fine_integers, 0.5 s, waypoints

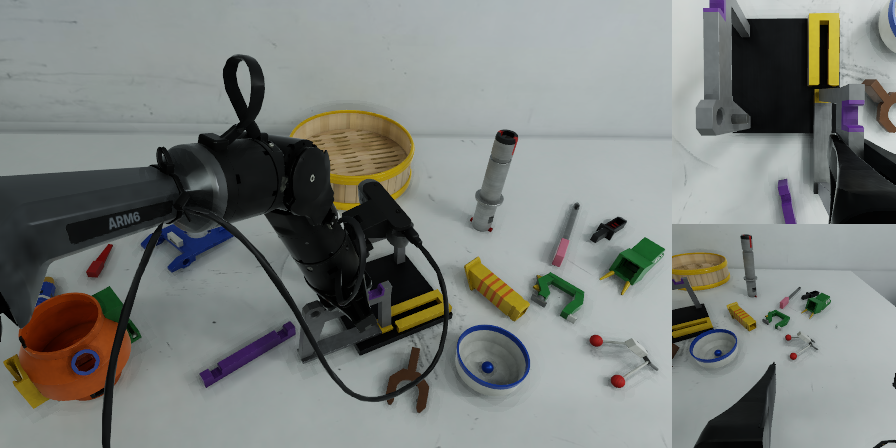R 172 -321 139, 93 -11 -35, -9 -99 5, 100. L 359 -7 82, 15 -31 -94, -91 -42 -1, 10. Camera 14 19 515, 74 -1 -67, 0 -100 1
17180,-32124,13867,25086,-731,17271,9980,35884,-724,8193,24652,-15822,4402,985

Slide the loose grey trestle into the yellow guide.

17181,-32125,13869,25084,-729,17271,9980,36354,-1618,8095,24761,-15645,4395,0
